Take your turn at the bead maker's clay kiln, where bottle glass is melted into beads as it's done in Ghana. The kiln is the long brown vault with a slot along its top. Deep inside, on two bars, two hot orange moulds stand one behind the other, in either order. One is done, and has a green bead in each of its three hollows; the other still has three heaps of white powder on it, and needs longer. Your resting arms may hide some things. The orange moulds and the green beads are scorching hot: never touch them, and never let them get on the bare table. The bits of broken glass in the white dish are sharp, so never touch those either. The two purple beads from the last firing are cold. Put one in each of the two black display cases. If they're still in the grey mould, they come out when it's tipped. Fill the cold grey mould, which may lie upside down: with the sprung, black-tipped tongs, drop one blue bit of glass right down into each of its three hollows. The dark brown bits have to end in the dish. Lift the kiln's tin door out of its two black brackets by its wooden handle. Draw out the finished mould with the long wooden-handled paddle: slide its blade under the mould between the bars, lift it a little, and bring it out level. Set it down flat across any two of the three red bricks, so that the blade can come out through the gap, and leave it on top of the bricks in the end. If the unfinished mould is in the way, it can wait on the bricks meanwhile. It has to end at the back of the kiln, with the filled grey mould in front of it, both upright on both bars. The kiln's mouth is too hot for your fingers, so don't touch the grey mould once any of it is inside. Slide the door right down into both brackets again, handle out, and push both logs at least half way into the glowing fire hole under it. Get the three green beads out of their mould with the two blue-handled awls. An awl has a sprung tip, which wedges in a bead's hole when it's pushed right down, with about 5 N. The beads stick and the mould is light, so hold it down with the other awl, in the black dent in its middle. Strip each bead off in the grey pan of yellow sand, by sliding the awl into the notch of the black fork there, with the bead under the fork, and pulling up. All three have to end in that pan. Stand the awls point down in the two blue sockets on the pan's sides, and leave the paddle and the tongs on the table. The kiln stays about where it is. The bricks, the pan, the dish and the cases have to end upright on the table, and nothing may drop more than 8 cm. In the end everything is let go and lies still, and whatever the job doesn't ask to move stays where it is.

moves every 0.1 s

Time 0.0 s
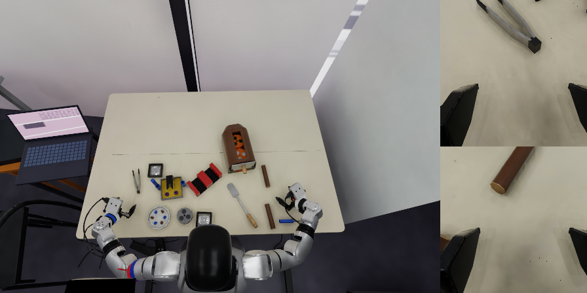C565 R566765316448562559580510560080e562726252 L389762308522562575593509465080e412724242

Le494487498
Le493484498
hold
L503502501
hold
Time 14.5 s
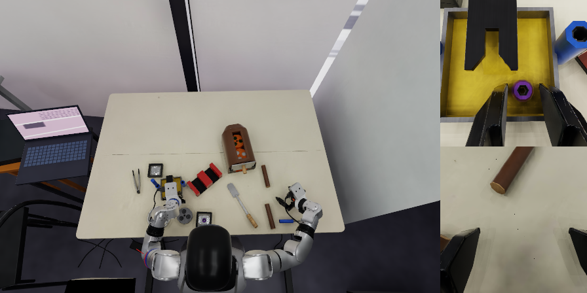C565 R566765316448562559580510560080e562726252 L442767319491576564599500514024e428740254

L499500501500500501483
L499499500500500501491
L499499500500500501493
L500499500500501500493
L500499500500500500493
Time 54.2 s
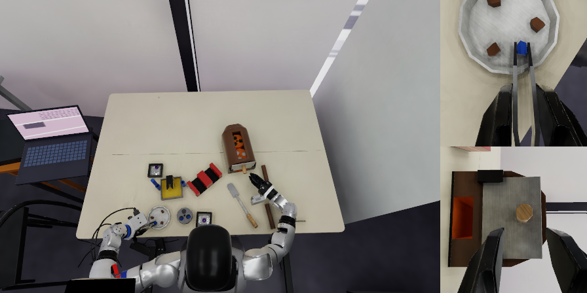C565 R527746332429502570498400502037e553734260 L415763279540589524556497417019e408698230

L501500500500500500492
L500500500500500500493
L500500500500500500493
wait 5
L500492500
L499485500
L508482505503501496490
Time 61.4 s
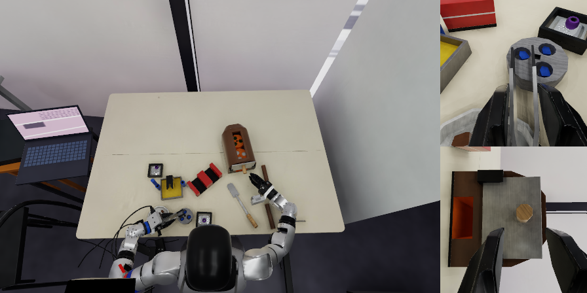C565 R527746332429502570498400502037e553734260 L443762290579543543549498413025e412720231

L473483512500489501500
L466488518501486500500
L462494519501484501500
L459497518500484501500
L458497517499484501500
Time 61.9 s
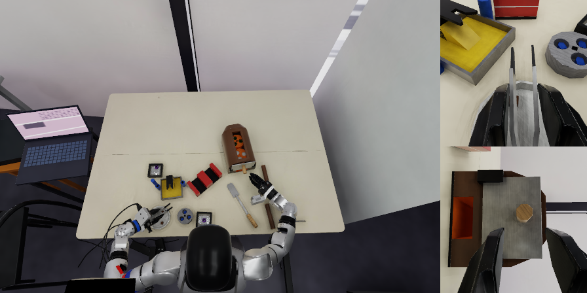C565 R527746332429502570498400502037e553734260 L429759296569545557565498424025e411717231

L459497516499485501500
L459498515499484501500
L457498516500484502500
L459499515500484502500
L464503512499486502500
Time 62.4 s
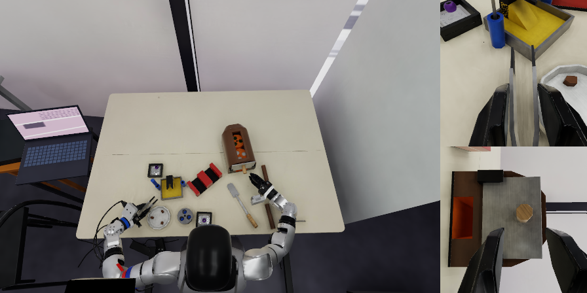C565 R527746332429502570498400502037e553734260 L413760303554548569579498439025e410718235

L471507510499488501500
L477509507499491501500
L481510504499493501500
L484507503499494501500
L488504502500496501500
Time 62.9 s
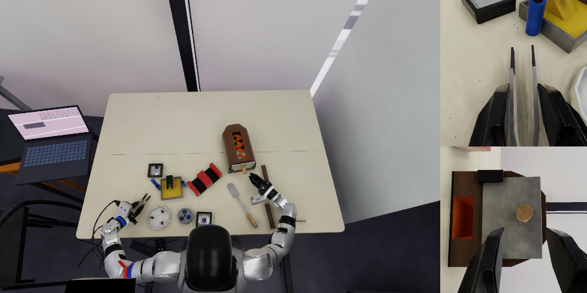C565 R527746332429502570498400502037e553734260 L405764306545550574586498449025e411722239

L493504501
L496505501
L498506501
L497507501
L498507501
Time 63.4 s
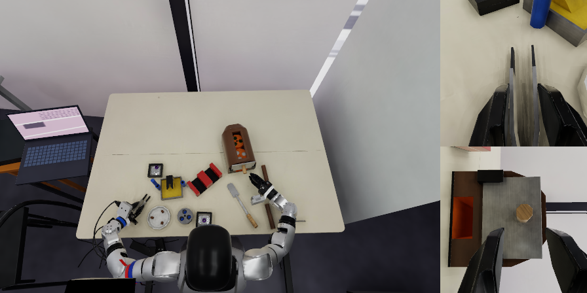C565 R527746332429502570498400502037e553734260 L404767306544549575587498450025e412724241

L497504500
L498501499
L498500500
hold
L498500500500500501514
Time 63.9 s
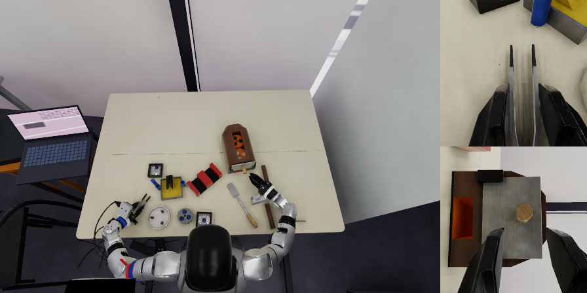C565 R527746332429502570498400502037e553734260 L404768306544549575587498450028e412724241

L498500500500500501514
L498499501500500500508
L499498502
hold
hold
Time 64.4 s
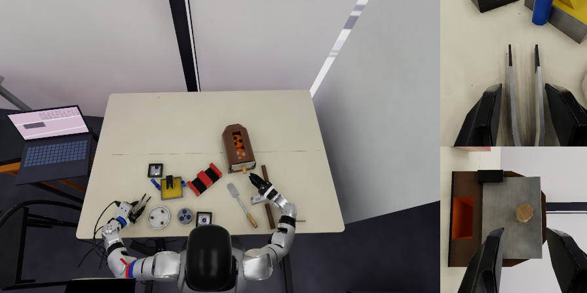C565 R527746332429502570498400502037e553733260 L404768306544550575586498450038e412724242

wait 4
Re511489499
Re519478501
Re520472503
R497503500
R503502500
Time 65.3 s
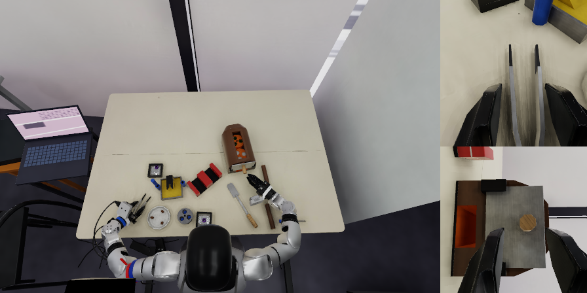C565 R525747331426503568498400503037e558727261 L404768306544550575586498450038e412724242

R509498503501503500500
R512495504503504499500
R509496504502503499500
R505497502
R502498501
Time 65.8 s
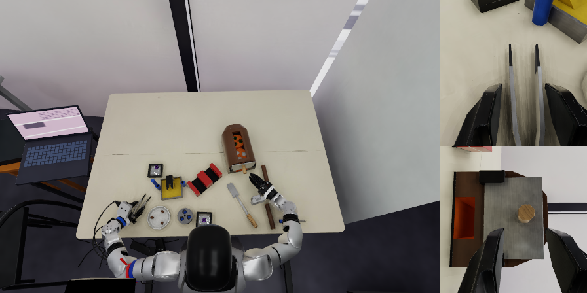C565 R527746332429502570498400502037e558726261 L404768306544550575586498450038e412724242

hold
hold
hold
hold
R493499507502500500500 L501485496
R485498514503499501500 L502471492
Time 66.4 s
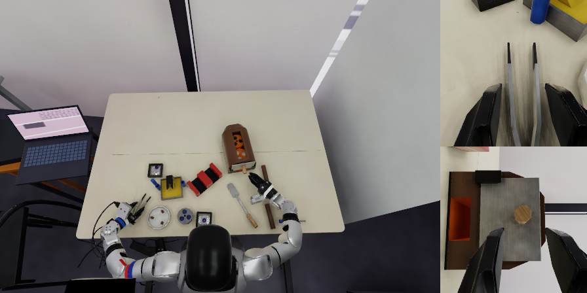C565 R526745333428500570499400499037e558726262 L403766304544552573586498450038e412723240

R488501512 L504473497
R490506509 L519481500504503498509
R488505510 L530489496503505499509
R486504511 L533490494503506499505
R492505507 L536490497504506499509
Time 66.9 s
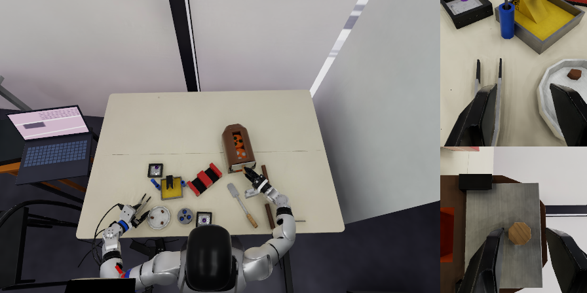C565 R521744339428498570500400497037e554727267 L413760300549550571583498444049e410715231

R497505502 L537492496503506499509
R498504500 L537495494502506499505
R497503499 L538496493502507499509
R497503499 L539496492503507500509
R498502499 L537497491502507500505
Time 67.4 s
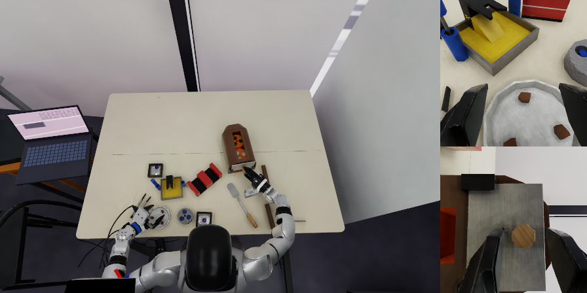C565 R520745339428499570499400498037e554727267 L429758297557547567577498436064e411713226

R499503499499500499463 L537498491502507500509
R499502499499500499463 L538499490502507500508
R499501500500500500479 L537500489501506500500
R500500500500500500485 L538500488501507500509
R501500501500500500485 L538500488501507500509
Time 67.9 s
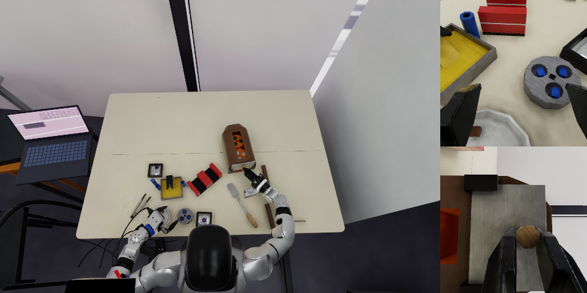C565 R520745339428500570499400499016e554728267 L445756293564545563570500429077e411712224

R500500500500500500485 L536500489500506500505
L525501491500504500500
R500495500 L513502494
R500491500 L505501497
R501486501 L502501498
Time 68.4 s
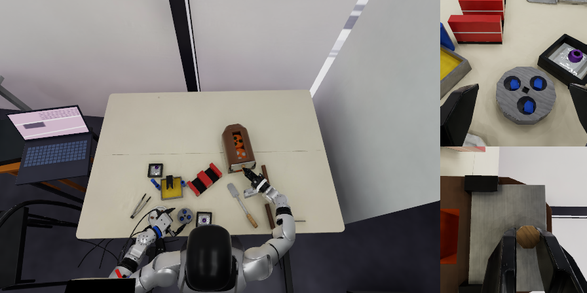C565 R520745339428502570497400500016e554727267 L453756290567545560567499426080e411712224

R501483501 L502501498
R501485501 L502501498
R501486501 L502501498
R501487501 L501501498
R501486501
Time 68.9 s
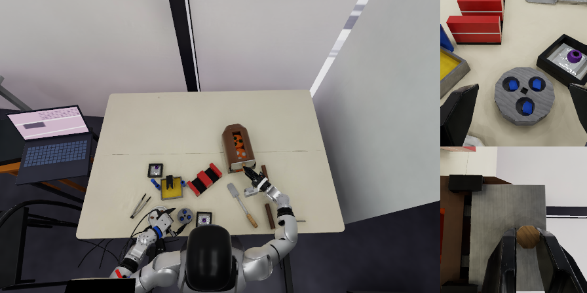C565 R520741339428502569497400500016e556726266 L453757290567545560567500426080e412713224

R501485501
R501485501
R501486501
R501489501
R502491501
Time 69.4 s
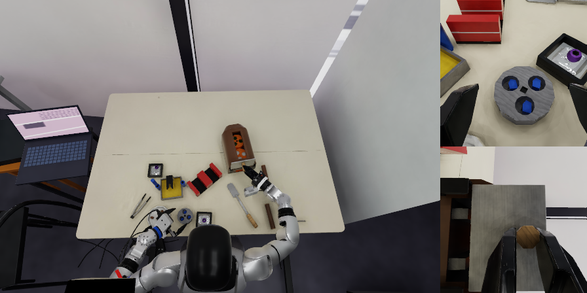C565 R519737339428502569497400500016e557726265 L453757290566545560567500426080e412713224

R503494501
R503494501
R502494501
R502495501
R501496501
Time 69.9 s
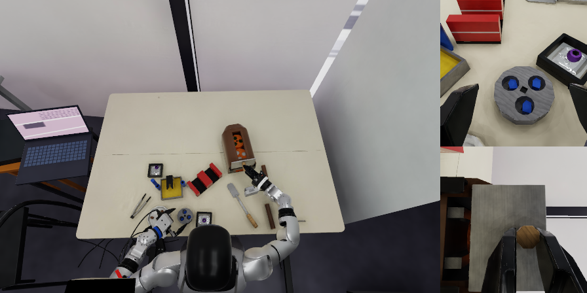C565 R520736339428501569498400499016e557725264 L453757290566545560567500426080e412713224

R501498501
R501498501
hold
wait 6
R507499488499501501490
R514498476497503503490
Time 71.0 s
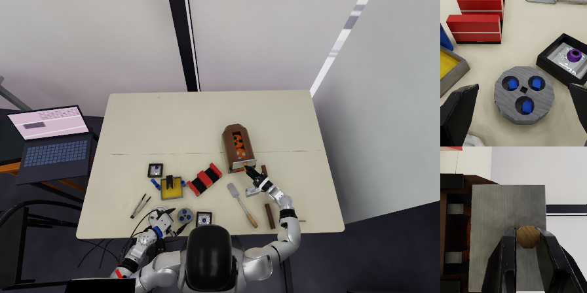C565 R522737337429501571499400500016e558725262 L453757290566545560567500426080e412713224

R529500480490509508490
R538499492485515514490
R547502501481519517490
R549505502479520518490
R545507502479520518490
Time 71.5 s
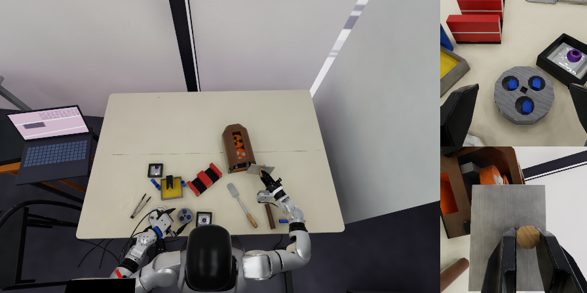C565 R541739333448508585522405523016e564723251 L453757290566545560567500426080e412713224

R541510502479521518490
R535511501479521518490
R532513501478521517490
R528514500478520517490
R525515500478520517490
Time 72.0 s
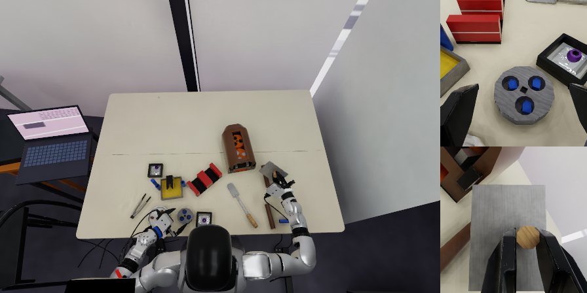C565 R556744334473526593556426537016e566719247 L453757290566545560567500426080e412713224

R523517499477520517490
R521518498477520517490
R519518498477521517490
R517517498477520517490
R517518497476520516490
